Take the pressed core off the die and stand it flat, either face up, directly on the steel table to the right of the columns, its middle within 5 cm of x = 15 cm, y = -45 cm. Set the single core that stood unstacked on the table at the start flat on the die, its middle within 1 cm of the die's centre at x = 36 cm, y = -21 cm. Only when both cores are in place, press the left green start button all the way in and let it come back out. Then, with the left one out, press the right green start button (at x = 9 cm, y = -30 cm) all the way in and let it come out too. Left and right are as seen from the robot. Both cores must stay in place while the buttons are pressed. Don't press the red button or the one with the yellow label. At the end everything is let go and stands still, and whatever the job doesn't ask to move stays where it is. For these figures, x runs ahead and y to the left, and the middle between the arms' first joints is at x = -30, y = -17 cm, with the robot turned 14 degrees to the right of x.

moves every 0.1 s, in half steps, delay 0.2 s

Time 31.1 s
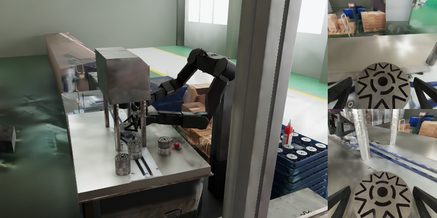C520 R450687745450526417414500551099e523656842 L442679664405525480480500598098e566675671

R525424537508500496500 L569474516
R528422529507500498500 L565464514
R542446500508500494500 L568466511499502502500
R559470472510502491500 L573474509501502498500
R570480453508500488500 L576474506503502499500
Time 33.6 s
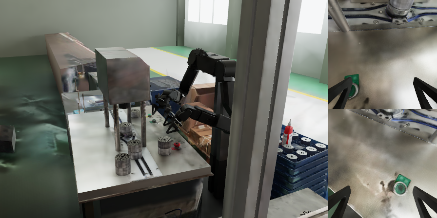C520 R495681714460569440422509562099e529675813 L506682659426567493483492598098e614679660

R510502489503500497500 L514496496501500496500
R512504489 L514496496
R510502489 L512494496499500497500
R505502493 L509496499
L504492501
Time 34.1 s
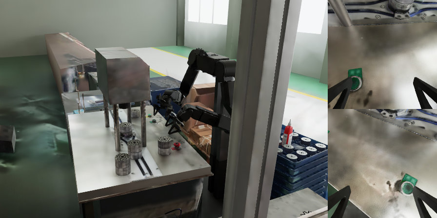C520 R497681711460570441423509563099e530677810 L509683658429570494483491598098e616679659

L502494501
R499504502 L502494501
R497504501 L502496501
L502496501
R498504499 L502496501
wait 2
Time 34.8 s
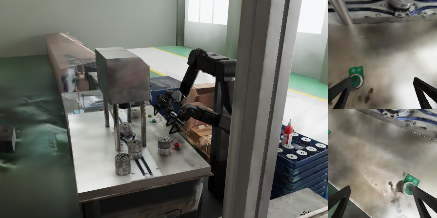C520 R498681711460570441423509563099e530677809 L510682658429571494484492598098e616679659

hold
hold
L500516500
L501528498
L504532499
L503534499
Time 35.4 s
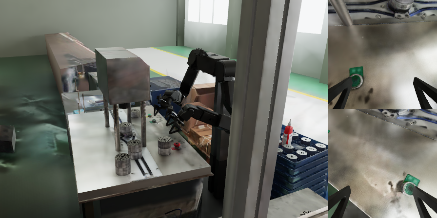C520 R498681710460570441423509563099e530677809 L510682658428570494484491598098e617679659

L500530500
L500530500
L500528500
L499522502
L501522503
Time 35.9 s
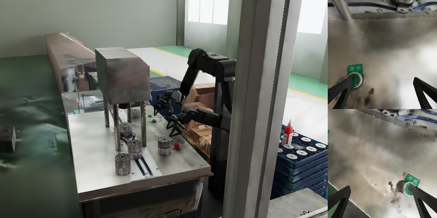C520 R498681710460570441423509563099e530677809 L510687657429570494483491598098e619679660

L501524503
L501528503
L501524503
L501520504
L501518504
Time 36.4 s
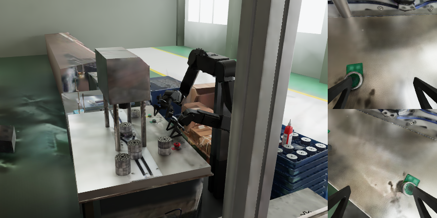C520 R498681710460570441423509563099e530677809 L510689657428569494483492598098e620678660

L501520504
L501518503
L501520503
L501518503
L501516503
L502516501
R500500500 L506490502
R499502502 L512466502
R499508502 L513442505
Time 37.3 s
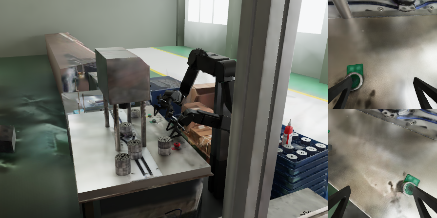C520 R498681710460570441423509563099e530677809 L510689657428569493483492598098e620678660

R499514502 L508428503500502506500
R501516503 L503430499499500510500
R503528503 L499436497497500508500
R503534503 L498444499497502508500
R504538506 L496450499497502508500
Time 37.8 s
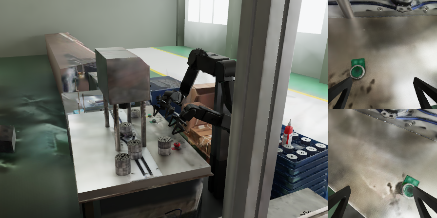C520 R497682710459569441423509563099e530677809 L514682658432573495483491598098e620678659

R510538508504500495500 L499464497498500506500
R514536507505500493500 L494470500497500508500e497486473
R514536507502500494500 L496474499498500506500e498484470
R511532506 L497478503497504503500
R512536508503500492500 L494478506500502506500
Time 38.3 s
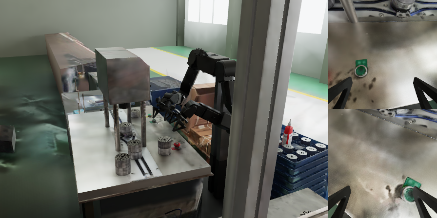C520 R495686709458569441423508564099e531677809 L515677657431572494481491598098e619677656

R512534508503500492500 L493480508500504506500
R512528508 L493482508501504504500e495490483
R512524508504498495500 L494482504e495490483
R512522508502498494500 L496486501
R512520508 L497492501
